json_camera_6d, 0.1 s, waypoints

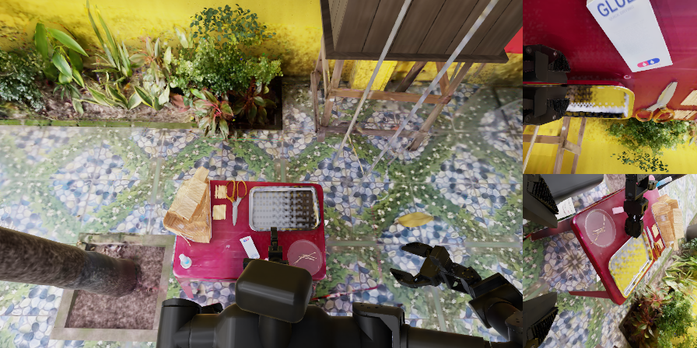R 466 295 1153, -61 -9 79, 59 -71 37, 82. L 53 250 1405, -1 -55 84, 1 -84 -55, 5. Camera 1398, 1 -46 -89
{"right": {"position": [0.466, 0.295, 1.153], "rotation": [-0.528, -0.695, -0.488, 0.594, -0.713, 0.373], "gripper": 0.082}, "left": {"position": [0.053, 0.250, 1.405], "rotation": [-1.000, 0.004, -0.015, 0.005, -0.837, -0.547], "gripper": 0.005}}

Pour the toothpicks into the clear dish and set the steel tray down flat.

{"right": {"position": [0.465, 0.295, 1.154], "rotation": [-0.528, -0.695, -0.488, 0.593, -0.713, 0.375], "gripper": 0.082}, "left": {"position": [0.052, 0.257, 1.415], "rotation": [-1.000, 0.003, -0.015, 0.004, -0.865, -0.502], "gripper": 0.000}}
